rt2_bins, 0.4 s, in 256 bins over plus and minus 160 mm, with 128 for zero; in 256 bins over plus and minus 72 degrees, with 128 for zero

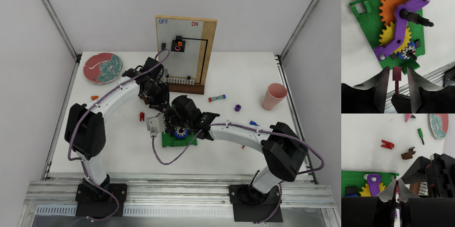R 277 69 161, 34 77 -54, 72 16 67, 6. L 322 58 138, 21 -42 -88, -18 -90 39, 30. Camera -169 18 962, 49 2 -87, 1 -100 -1

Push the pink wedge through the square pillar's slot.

0 128 128 128 128 128 128 255 128 128 128 128 128 128 168
